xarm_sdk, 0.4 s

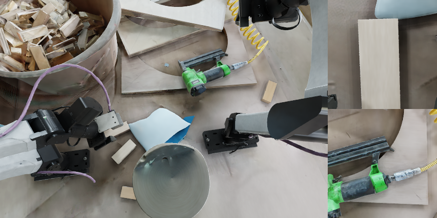R 275 -361 314, 48 -2 -88, -3 -100 1, 90. L 85 130 53, 10 -38 -92, -96 -29 1, 69. Camera -99 -48 697, 35 -5 -94, -15 -99 0
right.set_servo_cartesian([275.1, -361.5, 314.4, 179.2, -28.6, -1.3])
right.set_gripper_position(850)
left.set_servo_cartesian([85.1, 130.0, 52.8, 179.2, -23.2, -72.7])
left.set_gripper_position(657)

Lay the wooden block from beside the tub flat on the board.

left.set_servo_cartesian([95.3, 113.4, 27.2, 180.1, -24.6, -71.5])
left.set_gripper_position(652)
